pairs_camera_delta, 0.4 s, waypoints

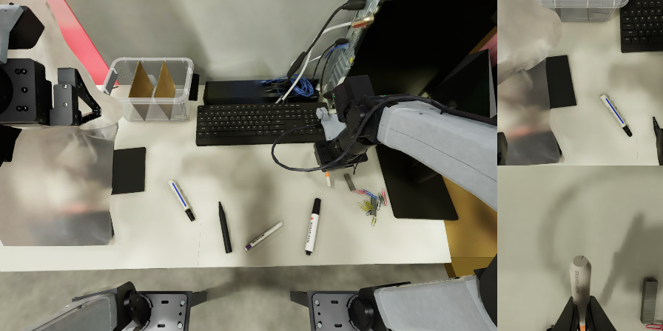R 197 -6 567, -2 29 96, 98 -19 8, 8. L -271 -79 319, -1 -2 100, 100 -2 1, 98. Camera 572, 0 -47 -88

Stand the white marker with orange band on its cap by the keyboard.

R: position x=-46 y=-18 z=-14 rotation rx=+38.0 ry=-8.2 rz=+4.3 grip=-6 | L: position x=+0 y=+0 z=+0
